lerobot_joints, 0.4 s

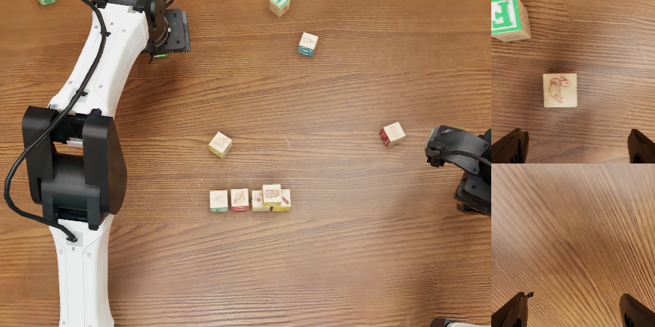R joints -15 87 68 -73 -1 -75, 243 -316 133, -1 0 -100, 87 -49 -1, 62. L joints -10 137 122 -53 -5 -15, 551 165 78, 37 0 -93, 8 -100 3, 61. Camera 28 30 890, 33 -1 -94, -3 -100 0
{"right_j1.pos": -15.4, "right_j2.pos": 86.5, "right_j3.pos": 68.0, "right_j4.pos": -73.1, "right_j5.pos": -0.5, "right_j6.pos": -75.2, "right_grip.pos": 63, "left_j1.pos": -10.0, "left_j2.pos": 137.4, "left_j3.pos": 121.8, "left_j4.pos": -52.9, "left_j5.pos": -4.6, "left_j6.pos": -14.9, "left_grip.pos": 62}

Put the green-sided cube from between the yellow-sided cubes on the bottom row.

{"right_j1.pos": -15.4, "right_j2.pos": 86.5, "right_j3.pos": 68.0, "right_j4.pos": -73.1, "right_j5.pos": -0.5, "right_j6.pos": -75.2, "right_grip.pos": 63, "left_j1.pos": -9.4, "left_j2.pos": 140.4, "left_j3.pos": 124.1, "left_j4.pos": -52.0, "left_j5.pos": -6.8, "left_j6.pos": -15.2, "left_grip.pos": 63}
